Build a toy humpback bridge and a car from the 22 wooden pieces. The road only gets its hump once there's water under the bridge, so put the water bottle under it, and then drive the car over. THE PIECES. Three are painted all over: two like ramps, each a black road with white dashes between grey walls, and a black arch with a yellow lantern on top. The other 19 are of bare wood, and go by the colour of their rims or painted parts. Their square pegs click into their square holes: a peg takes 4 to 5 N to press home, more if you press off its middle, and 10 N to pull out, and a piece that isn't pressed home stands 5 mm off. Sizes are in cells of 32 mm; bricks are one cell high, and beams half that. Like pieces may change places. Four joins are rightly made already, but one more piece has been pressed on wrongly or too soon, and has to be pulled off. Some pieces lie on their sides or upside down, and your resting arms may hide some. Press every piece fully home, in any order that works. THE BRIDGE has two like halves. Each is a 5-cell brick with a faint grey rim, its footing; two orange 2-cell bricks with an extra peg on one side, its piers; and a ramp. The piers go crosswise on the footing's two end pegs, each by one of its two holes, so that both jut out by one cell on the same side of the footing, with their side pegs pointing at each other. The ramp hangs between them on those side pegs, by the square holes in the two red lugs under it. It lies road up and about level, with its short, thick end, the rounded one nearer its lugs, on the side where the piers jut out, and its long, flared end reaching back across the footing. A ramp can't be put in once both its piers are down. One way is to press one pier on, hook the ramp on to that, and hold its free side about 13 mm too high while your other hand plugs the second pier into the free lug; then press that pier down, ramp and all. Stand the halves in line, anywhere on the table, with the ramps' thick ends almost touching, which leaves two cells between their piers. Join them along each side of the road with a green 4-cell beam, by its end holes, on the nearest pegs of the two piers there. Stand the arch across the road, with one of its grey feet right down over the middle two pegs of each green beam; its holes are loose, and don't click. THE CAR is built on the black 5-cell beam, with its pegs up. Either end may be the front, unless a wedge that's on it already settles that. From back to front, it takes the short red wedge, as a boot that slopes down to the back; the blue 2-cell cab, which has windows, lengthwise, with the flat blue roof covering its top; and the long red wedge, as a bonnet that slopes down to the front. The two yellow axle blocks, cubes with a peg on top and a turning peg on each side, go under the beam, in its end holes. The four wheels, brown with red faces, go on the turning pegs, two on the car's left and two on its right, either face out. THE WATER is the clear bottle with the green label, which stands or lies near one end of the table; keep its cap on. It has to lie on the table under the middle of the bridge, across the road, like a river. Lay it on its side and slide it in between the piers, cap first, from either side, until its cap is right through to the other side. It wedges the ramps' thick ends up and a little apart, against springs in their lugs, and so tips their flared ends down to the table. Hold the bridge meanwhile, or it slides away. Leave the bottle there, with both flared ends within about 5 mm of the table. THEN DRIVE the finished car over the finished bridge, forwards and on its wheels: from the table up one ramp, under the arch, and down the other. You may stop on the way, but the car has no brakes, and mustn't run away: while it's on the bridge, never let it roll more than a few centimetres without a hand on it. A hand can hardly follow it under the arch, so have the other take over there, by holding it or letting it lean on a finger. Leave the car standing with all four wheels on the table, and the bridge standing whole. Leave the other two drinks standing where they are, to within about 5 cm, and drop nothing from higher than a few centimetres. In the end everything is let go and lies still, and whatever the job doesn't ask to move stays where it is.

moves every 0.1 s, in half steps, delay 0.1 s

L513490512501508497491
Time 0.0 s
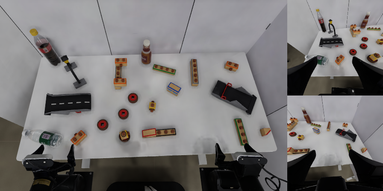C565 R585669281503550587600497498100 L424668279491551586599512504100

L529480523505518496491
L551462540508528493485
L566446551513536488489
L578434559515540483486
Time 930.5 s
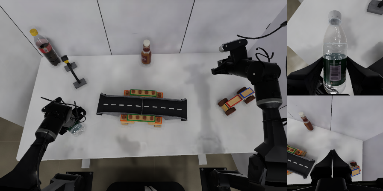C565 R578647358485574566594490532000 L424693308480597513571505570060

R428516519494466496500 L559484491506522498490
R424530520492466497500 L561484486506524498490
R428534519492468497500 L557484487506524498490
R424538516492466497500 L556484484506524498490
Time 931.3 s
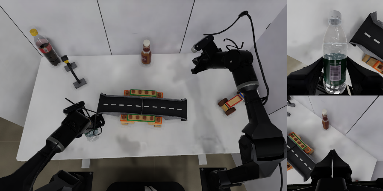C565 R555656365467578553576489564000 L444692304487597520588501548060

R421540506495466498500 L550484473506524498490
R419542503496466500500 L547484472506524498490
R418544499496464500500 L546484470506524498490
R417544497496464500500 L544484469505524496490
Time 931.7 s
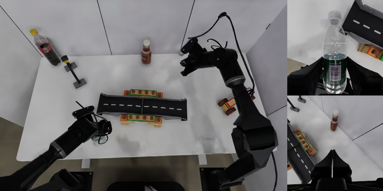C565 R543662367459579545564490576000 L452691299492597523594500535060

R415544493496464500500 L542486466503524497490
R416546489496464500500 L541488464503524497490
R417546486496466500500 L542490461504524498490
R418548484496466500500 L540494460504524498490
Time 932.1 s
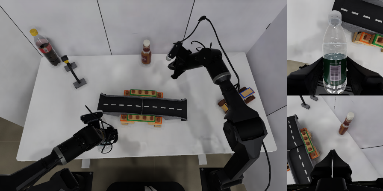C565 R531670367452580536549491587000 L460691294496597524598499522060

R416548480498464501500 L537498459502524499490
R416548478498464501500 L536502457503524501490
R417548476498464501500 L536504457503524501490
R419548475496466502500 L536508457501524502490
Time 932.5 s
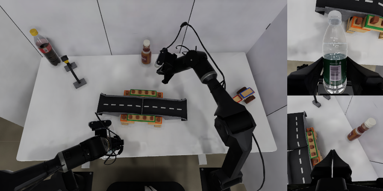C565 R518678365446580526532492594000 L466692286499597525600499508060

R422546473496468502500 L534510460502522504490
R434554471494470500500 L548512465502520504490
R444562469491472499500 L564514472503518501490
R465562473488478498500 L580514485504512498490
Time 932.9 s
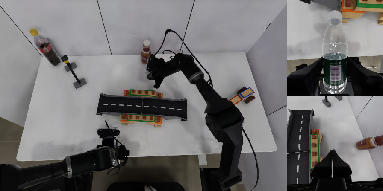C565 R507686362443580516517493598000 L471696279498597524600503496060

R480556478486484497500 L592510497504508494490
R489538483488488498500 L580504504503504492490
R492520486493492499500 L570500508503502492490
R495506487496494500500 L562498509501502493490
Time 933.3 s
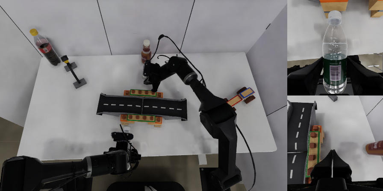C565 R505695361443582508511497599000 L483700278498597524600504492060

R493500488496496502500 L558498511502502495490
R493500488 L553496509504502494490
R494500490 L542492507504502494490
R494502490 L535490505504502494490
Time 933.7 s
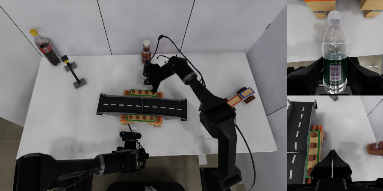C565 R505695361443582508510498599000 L489703279497597524600505492060

R494502490 L533488506501502493490
R495502489 L533488506501502493490
R495500487 L533488506501502493490
R495502489 L532490504502502495490
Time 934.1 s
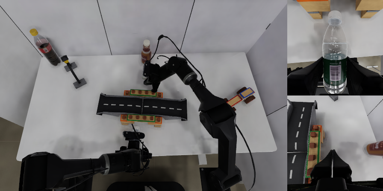C565 R505695361443582508510498599000 L493704279498597524600504492060

R495502489 L530490505502502495490
R495502489 L526488505502502495490
R495502487 L520486502502502495490
R495502489 L516484502502502495490
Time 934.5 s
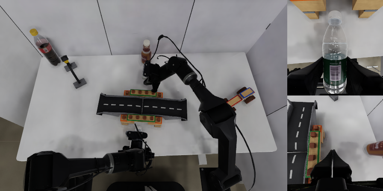C565 R505695361443582508510498599000 L495704280497597524600505492060

R495502489 L516484502503502492490
R496502491 L516482502503502492490
R496502491 L514482503502502495490
R496502491 L513484501
